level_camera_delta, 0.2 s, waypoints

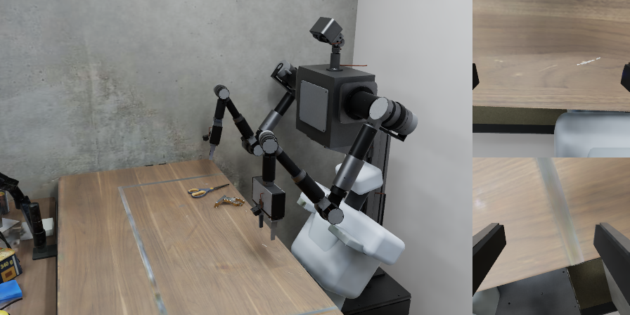R -116 733 2043, -20 98 -2, -3 2 100, 51. L 100 754 1373, -1 100 0, -37 0 93, 82. Camera 840, 0 34 94, 100 0 0

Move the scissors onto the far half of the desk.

R506498445497477529499 L500500500500500500500
